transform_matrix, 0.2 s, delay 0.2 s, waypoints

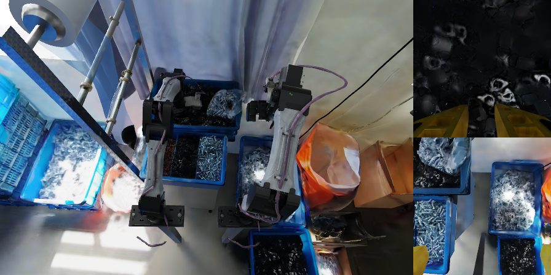R 276 -219 299, 45 1 -89, -2 -100 -2, 94. L 483 97 12, 2 -14 -99, -98 -19 1, 22. Camera -172 -11 926, 50 -1 -87, 1 -100 1
right matrix: 0.895 -0.020 0.446 0.276 -0.025 -1.000 0.006 -0.219 0.446 -0.017 -0.895 0.299; gripper: 0.094
left matrix: 0.191 -0.981 0.021 0.483 -0.972 -0.192 -0.138 0.097 0.139 0.006 -0.990 0.012; gripper: 0.022

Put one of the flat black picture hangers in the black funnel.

right matrix: 0.894 -0.020 0.447 0.276 -0.025 -1.000 0.006 -0.218 0.447 -0.017 -0.895 0.299
left matrix: 0.190 -0.981 0.023 0.486 -0.973 -0.192 -0.126 0.102 0.129 0.001 -0.992 0.009; gripper: 0.023
